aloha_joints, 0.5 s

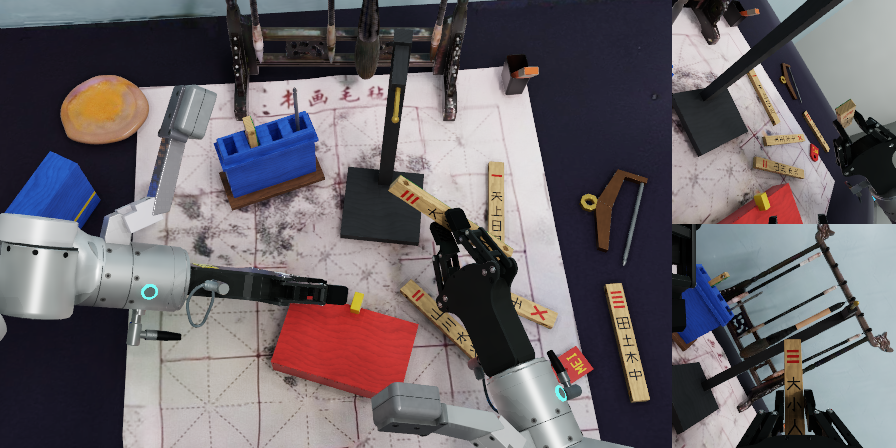R joints 35 45 -90 -111 0 35 -57, 444 -71 166, 96 28 8, 6 -44 90, 17. L joints -63 52 86 -88 -105 41 -25, 410 50 114, 2 -89 -46, -46 -42 78, 39. Camera 164 52 808, 41 -3 -91, -6 -100 0
[-1.104, 0.903, 1.498, -1.540, -1.836, 0.707, -0.439, 0.54, 0.615, 0.790, -1.566, -1.939, -0.005, 0.606, -0.992, 0.24]

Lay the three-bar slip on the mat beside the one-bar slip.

[-1.185, 0.729, 1.569, -1.382, -1.665, 0.812, -0.466, 0.56, 0.532, 0.756, -1.376, -1.918, 0.308, 0.529, -0.990, 0.00]
